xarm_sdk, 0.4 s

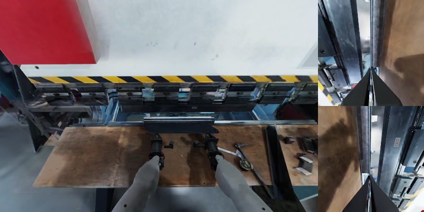R 694 -251 61, 99 -1 -11, 11 0 99, 3. L 689 76 62, 99 0 -12, -12 0 -99, 3. Base. Camera 156 59 831, 72 0 -70, 0 -100 0
right.set_servo_cartesian([693.8, -250.5, 61.3, 96.2, 0.1, 89.5])
right.set_gripper_position(25)
left.set_servo_cartesian([688.8, 76.1, 62.1, -96.6, 0.2, -89.8])
left.set_gripper_position(25)
base.move(0.0, 0.0, 0.0)

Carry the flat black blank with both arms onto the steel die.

right.set_servo_cartesian([697.0, -249.7, 70.6, 94.6, 0.1, 89.6])
right.set_gripper_position(0)
left.set_servo_cartesian([691.4, 76.2, 70.9, -95.1, 0.2, -89.7])
left.set_gripper_position(0)
base.move(-0.1, -0.1, 0.0)
